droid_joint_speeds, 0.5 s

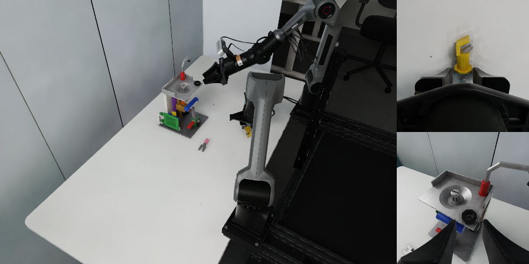R joints 25 91 -36 -13 -23 8, 374 -116 204, 76 44 -48, 51 -86 1, 34. L joints -67 134 -82 9 24 -19, 188 -143 16, 18 -28 -94, 84 54 0, 30. Camera -106 758 851, 37 -63 -69, -86 -51 0

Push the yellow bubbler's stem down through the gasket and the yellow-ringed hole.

[0.00, 0.00, 0.00, 0.00, 0.00, 0.00, 0.66, 0.00, 0.00, 0.00, -0.01, 0.00, 0.00, 1.00]
